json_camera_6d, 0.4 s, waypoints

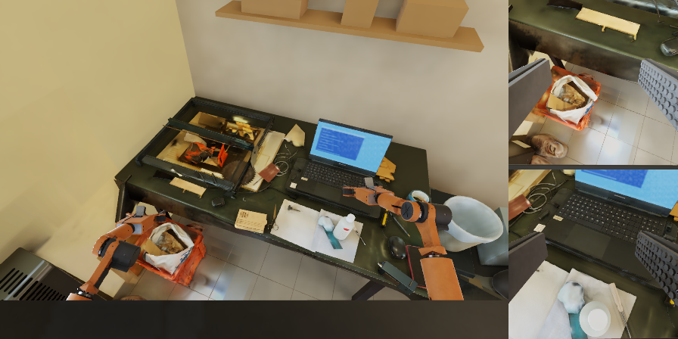R 383 68 930, -3 -11 99, 100 -3 2, 73. L -388 167 938, -1 -8 100, 100 1 1, 73. Base. Camera 1013, 0 -66 -75
{"right": {"position": [0.383, 0.068, 0.930], "rotation": [-0.023, -0.993, -0.114, 0.999, -0.025, 0.024], "gripper": 0.073}, "left": {"position": [-0.388, 0.167, 0.938], "rotation": [0.013, -0.997, -0.082, 1.000, 0.012, 0.007], "gripper": 0.073}, "base": [0.000, 0.000, 0.000]}

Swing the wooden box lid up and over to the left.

{"right": {"position": [0.384, 0.067, 0.930], "rotation": [-0.023, -0.993, -0.112, 0.999, -0.026, 0.023], "gripper": 0.073}, "left": {"position": [-0.389, 0.168, 0.938], "rotation": [0.014, -0.997, -0.080, 1.000, 0.014, 0.008], "gripper": 0.073}, "base": [0.020, -0.003, 0.023]}
